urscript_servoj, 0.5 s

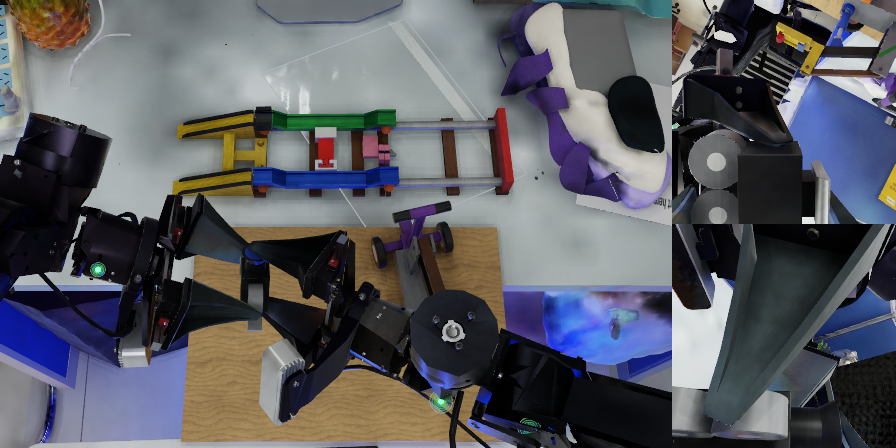R joints 64 65 37 23 3 -67, 187 52 260, 47 87 -12, 41 -10 91, 61. L joints -25 73 69 -58 61 -148, 181 61 259, -17 -90 -41, 90 3 -44, 59. Camera -5 -2 855, 37 -2 -93, -4 -100 1
servoj([1.1236, 1.1306, 0.6500, 0.4037, 0.0463, -1.1681]) # right
rq_move(78) # right
servoj([-0.4396, 1.2711, 1.1971, -1.0182, 1.0608, -2.5830]) # left
rq_move(85) # left

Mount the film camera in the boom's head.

servoj([1.1189, 1.1291, 0.6535, 0.3986, 0.0365, -1.1549]) # right
rq_move(186) # right
servoj([-0.4409, 1.2733, 1.1983, -1.0171, 1.0578, -2.5684]) # left
rq_move(49) # left
